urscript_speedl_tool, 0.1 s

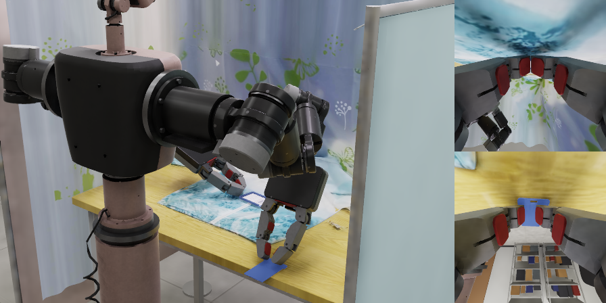R 109 734 1280, -34 83 -45, 78 -2 -63, 27. L 53 733 1717, 76 50 -41, 47 1 88, 3. Camera 752, 0 33 95, 100 0 0

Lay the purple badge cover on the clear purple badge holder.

speedl(in_tool([-0.003, 0.001, 0.002, -0.04, 0.03, -0.03]), a=5) # right
rq_move(191) # right
speedl(in_tool([0.000, 0.000, 0.000, 0.00, 0.00, 0.00]), a=5) # left
rq_move(248) # left
